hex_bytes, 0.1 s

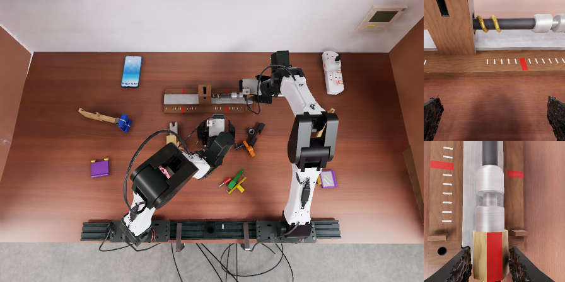R 155 839 473, -45 86 24, -1 -28 96, 29. L 21 863 358, 7 43 90, 100 -4 -6, 88. Camera 903, 0 95 31, 100 0 0

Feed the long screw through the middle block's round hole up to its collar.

8047FC801800800800FFF800800800800800800000
